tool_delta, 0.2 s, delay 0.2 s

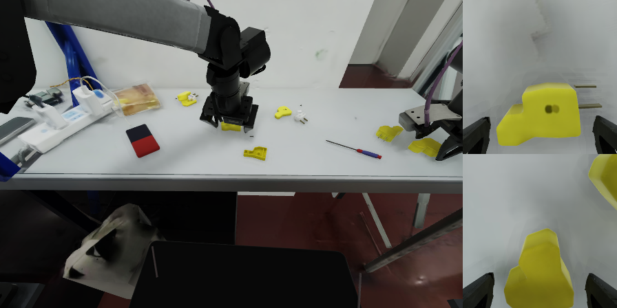R 468 318 326, 1 100 -1, 6 1 100, 68. L -6 319 407, 6 95 31, 97 2 -26, 79. Camera 338, -1 72 69, 100 2 0

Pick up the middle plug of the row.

R500500500500500500501 L505499500499501500499
